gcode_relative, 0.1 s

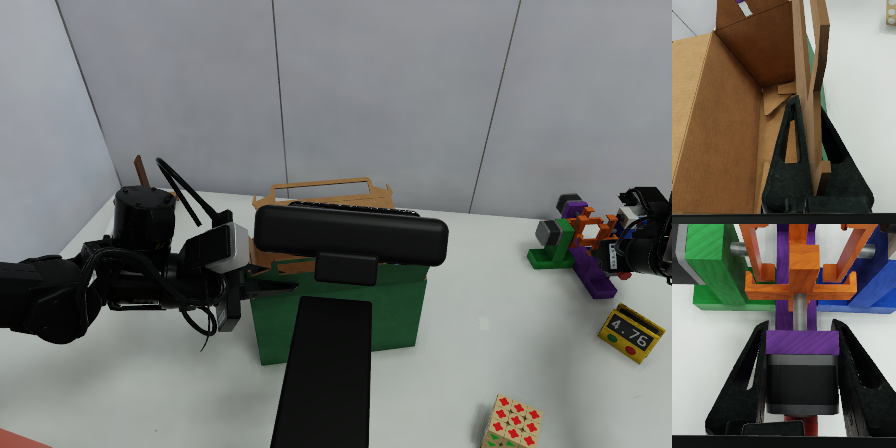R 460 -424 77, 76 14 -64, 19 -98 1, 36. L 219 79 187, 38 -86 -33, -89 -26 -37, 2. Camera -154 -37 593, 77 10 -63, 13 -99 0

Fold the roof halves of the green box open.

T1 G91 G1 X-3.8 Y9.4 Z0.1 A0.2 B0.0 C3.7 S0.0
T2 G91 G1 X-0.8 Y2.8 Z-1.2 A1.0 B-2.9 C2.8 S0.0
